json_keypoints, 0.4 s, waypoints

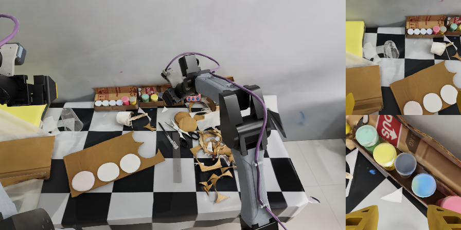R 545 -36 87, 48 45 -75, 66 -75 -3, 40. L 299 317 361, 69 -2 -72, -1 -100 1, 93. Camera -110 2 723, 66 -5 -75, -7 -100 0
{"right": {"points": [486.9, -89.6, 177.5, 524.9, -12.9, 88.2, 564.2, -58.1, 86.2]}, "left": {"points": [216.4, 318.9, 447.5, 298.8, 260.5, 361.6, 300.1, 373.4, 360.3]}}

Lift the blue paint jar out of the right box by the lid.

{"right": {"points": [506.2, -93.5, 177.3, 548.2, -11.3, 95.1, 589.2, -54.4, 94.4]}, "left": {"points": [216.5, 319.1, 447.5, 298.8, 260.3, 361.7, 300.4, 373.3, 360.2]}}
